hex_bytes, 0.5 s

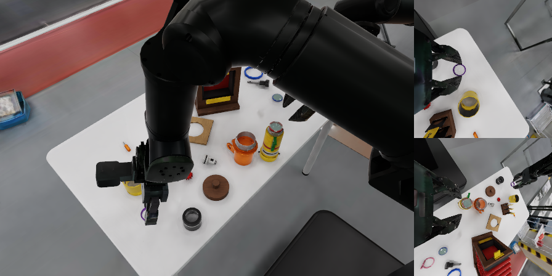R 232 609 591, -50 87 -6, -13 -1 99, 51. L -161 737 344, -25 97 -6, -21 1 98, 39. Camera 789, 0 77 63, 100 0 0

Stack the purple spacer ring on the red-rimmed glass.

6AEA4A8A284080679E72F5BD8F26807B780D8EEFFF
